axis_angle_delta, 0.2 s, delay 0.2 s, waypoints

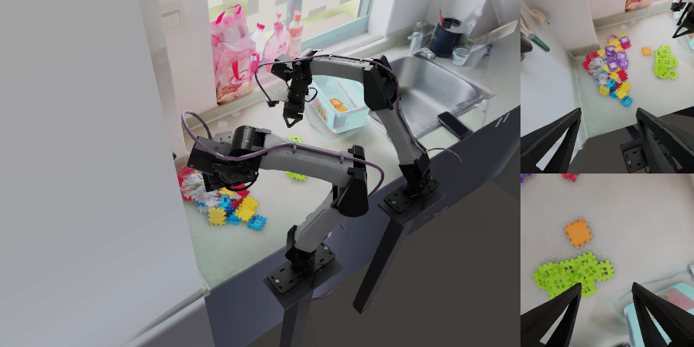R 447 -74 115, 12 8 -99, 74 -67 4, 67. L 219 328 297, 58 -18 -79, -30 -95 0, 72. Camera -376 655 1093, 52 -38 -76, -58 -81 1

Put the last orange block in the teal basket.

right position: 0.2 5.7 -2.5; rotation: 0.08 0.09 0.99 14.4; gripper: 6.8
left position: 0.0 0.0 0.0; rotation: -0.53 0.26 0.81 0.5; gripper: 7.2
